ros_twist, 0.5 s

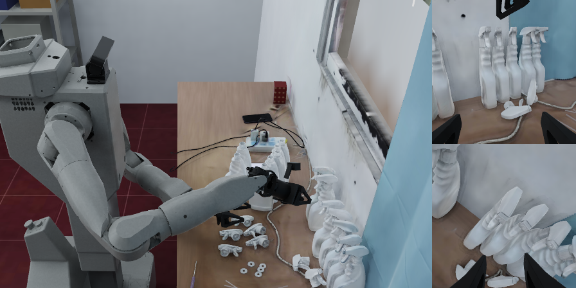R 803 -269 287, 79 22 -57, 52 -73 45, 36. L 609 -193 159, 94 -33 13, -32 -95 -3, 75. Base. Camera 542 -1578 1404, -2 83 -56, 100 3 0

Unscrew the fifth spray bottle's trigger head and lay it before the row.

right_twist: {linear: {x: 0.030, y: 0.022, z: 0.010}, angular: {x: 0.14, y: 0.11, z: -0.17}}
right_gripper: {position: 0.036}
left_twist: {linear: {x: -0.006, y: 0.003, z: -0.026}, angular: {x: 0.03, y: 0.03, z: 0.01}}
left_gripper: {position: 0.076}
cmd_vel: {linear: {x: 0.000, y: 0.000}, angular: {z: 0.000}}
